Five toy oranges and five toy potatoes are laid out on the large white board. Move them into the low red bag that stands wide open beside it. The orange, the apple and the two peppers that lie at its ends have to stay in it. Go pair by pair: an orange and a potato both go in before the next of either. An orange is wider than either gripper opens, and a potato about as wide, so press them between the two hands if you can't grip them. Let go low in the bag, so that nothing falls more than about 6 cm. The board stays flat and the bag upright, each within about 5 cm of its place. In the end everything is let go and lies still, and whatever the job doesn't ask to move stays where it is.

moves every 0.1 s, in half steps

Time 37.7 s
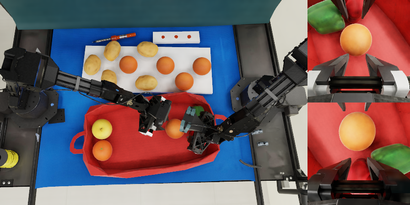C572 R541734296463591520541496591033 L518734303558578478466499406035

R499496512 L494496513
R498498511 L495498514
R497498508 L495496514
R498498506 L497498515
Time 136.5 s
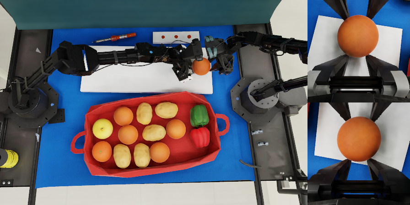C572 R567735368459591496486498599033 L548738366558581511519499402034

R491424506 L511366502502498489500
R493428507 L512362503502498489500
R493436507 L512374503502500489500
R493464507 L512434503503500488500
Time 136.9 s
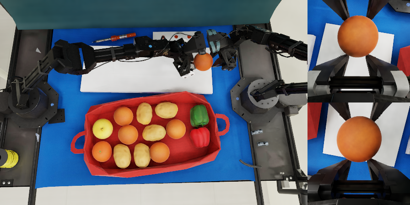C572 R567726369459591496486498599033 L548727366557581511520500402034

R493486507 L512490503503500488500
R493494507 L512494503503498488500
R491492506 L507488504501498491500
R491492506 L508482503500500493500
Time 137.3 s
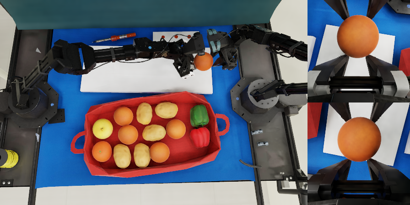C572 R567725369459591496485498599033 L549729366559580512520500402034

R489492505 L506478502
R491492506 L507476504
R491492506 L505478503
R491492506 L505478503
R492492504 L505478503
R492492504 L506478502
R492492504 L506476502
R492492504 L505478503
R492492504 L506478502
R492492504 L506478502
R491482503 L506462502
